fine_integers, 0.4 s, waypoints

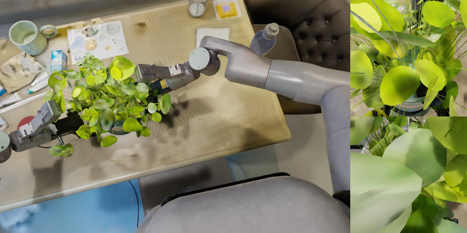R 392 96 115, -4 85 -53, 100 4 -1, 70. L 372 239 119, 21 -82 -53, -97 -25 0, 70. Camera 131 42 871, 23 -6 -97, -27 -96 0
39198,9557,11513,-15771,-16276,-8591,7000,37205,23891,11917,18424,-14257,10154,7000

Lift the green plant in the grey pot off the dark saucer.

37654,10240,14544,-15258,-16289,-8699,7000,37015,21951,14670,18132,-14217,10387,7000
